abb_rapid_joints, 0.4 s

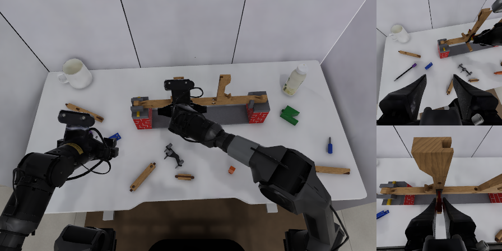R joints 56 124 -103 -39 53 69, 396 59 163, 64 5 -77, 7 -100 -1, 12. L joints -10 50 -45 0 50 0, 239 267 247, 60 -10 -80, -16 -99 0, 59. Camera -5 23 834, 44 2 -90, 1 -100 -2
T_ROB_R: MoveAbsJ [56.2,124.1,-103.3,-38.8,52.8,68.6], vmax, fine, tool0;
T_ROB_R: g_MoveTo 12.3;
T_ROB_L: MoveAbsJ [-10.1,50.4,-44.6,0.0,49.7,0.1], vmax, fine, tool0;
T_ROB_L: g_MoveTo 59.0;

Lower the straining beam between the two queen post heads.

T_ROB_R: MoveAbsJ [56.7,123.4,-103.4,-38.1,54.3,67.8], vmax, fine, tool0;
T_ROB_R: g_MoveTo 21.7;
T_ROB_L: g_MoveTo 60.3;
